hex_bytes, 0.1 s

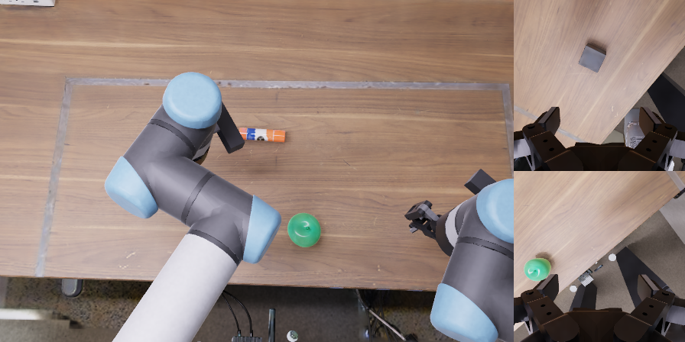R 298 934 165, -1 100 3, 73 2 -69, 85. L -131 970 306, -18 98 -3, 48 6 -87, 85. Camera 1246, 0 95 30, 100 0 0

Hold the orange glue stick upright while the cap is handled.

80080080080080080000399F73E8CE8477808ED005
